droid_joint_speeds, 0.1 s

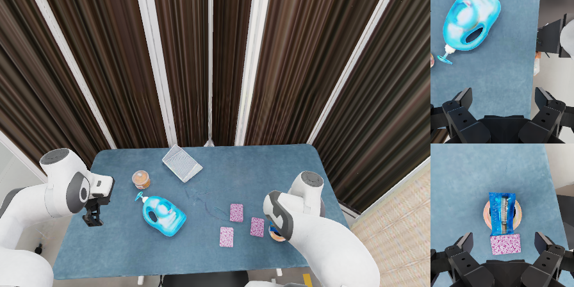R joints -14 -24 -8 -164 -4 140 46, 325 -371 173, 1 1 -100, -94 33 -1, 85. L joints 7 -39 10 -149 6 108 56, 317 354 328, -4 -1 -100, -100 -2 4, 85. Camera -42 -60 1115, 65 -1 -76, -4 -100 -1

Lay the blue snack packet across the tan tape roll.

[-0.02, 0.00, 0.02, -0.01, 0.02, 0.01, 0.00, 0.00, 0.00, 0.00, 0.00, 0.00, 0.00, 0.00, 0.00, 0.00]
